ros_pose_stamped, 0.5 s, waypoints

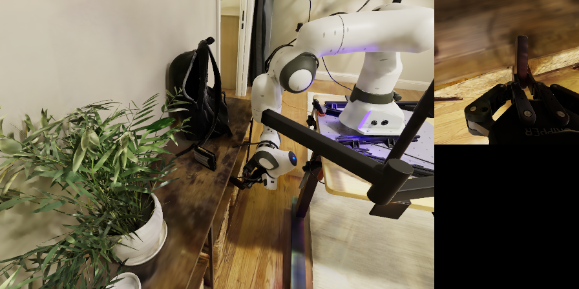R 404 39 -248, 58 -13 -80, -30 -95 -6, 21. Camera 340 848 656, 20 -76 -62, -97 -26 0
pose: {position: {x: 0.4039, y: 0.0389, z: -0.2480}, orientation: {x: 0.937, y: -0.155, z: 0.312, w: 0.020}}
gripper: {position: 0.0212}

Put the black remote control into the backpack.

pose: {position: {x: 0.3750, y: -0.0193, z: -0.1786}, orientation: {x: 0.887, y: -0.333, z: 0.320, w: 0.001}}
gripper: {position: 0.0001}
